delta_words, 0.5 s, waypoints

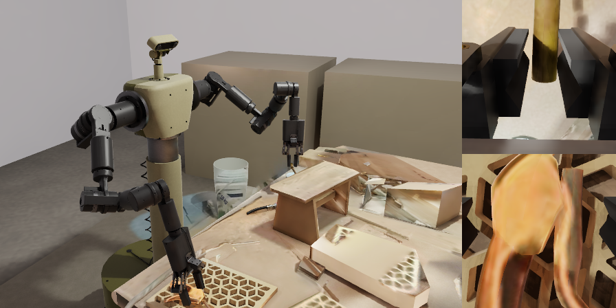R -110 840 1077, 25 96 -12, -43 0 -90, 69. L 280 727 1869, -1 99 -15, -100 0 7, 16. Base. Camera 876, 0 34 94, 100 0 0

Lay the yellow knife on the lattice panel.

R right 13 up 72 away 43 ccw 6 open 1 L left 75 up 2 near 69 cw 13 close 16 B500500500
